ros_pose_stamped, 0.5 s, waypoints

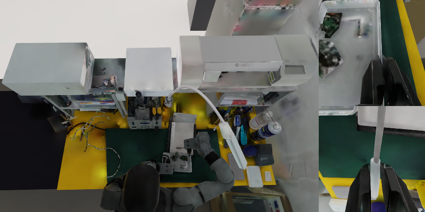R 248 -261 101, -11 -15 -98, 99 0 -11, 10. L 132 -114 54, -2 -79 -61, -100 2 1, 2. Camera 65 -36 1097, 39 1 -92, 6 -100 1
right_pose: {position: {x: 0.2481, y: -0.2607, z: 0.1009}, orientation: {x: 0.702, y: 0.706, z: -0.091, w: 0.013}}
right_gripper: {position: 0.0103}
left_pose: {position: {x: 0.1320, y: -0.1142, z: 0.0539}, orientation: {x: 0.630, y: -0.638, z: 0.308, w: 0.318}}
left_gripper: {position: 0.0022}

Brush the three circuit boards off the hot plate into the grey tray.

right_pose: {position: {x: 0.2485, y: -0.2614, z: 0.1007}, orientation: {x: 0.702, y: 0.706, z: -0.092, w: 0.014}}
right_gripper: {position: 0.0000}
left_pose: {position: {x: 0.1315, y: -0.1147, z: 0.0543}, orientation: {x: 0.633, y: -0.636, z: 0.304, w: 0.319}}
left_gripper: {position: 0.0000}
